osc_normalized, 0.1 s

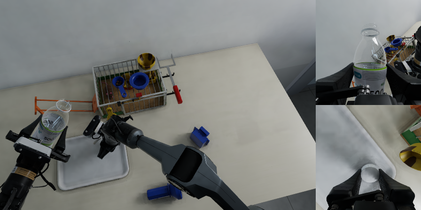R 388 76 25, 19 20 -96, 77 -64 2, 38. L 377 202 270, 90 -42 -12, -41 -73 -54, 69. Camera 68 -40 864, 46 -10 -88, -21 -98 0

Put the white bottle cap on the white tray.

[0.000, 0.000, 0.000, 0.000, 0.000, 0.000, 0.48, 0.000, 0.000, 0.000, 0.000, 0.000, 0.000, -0.09]
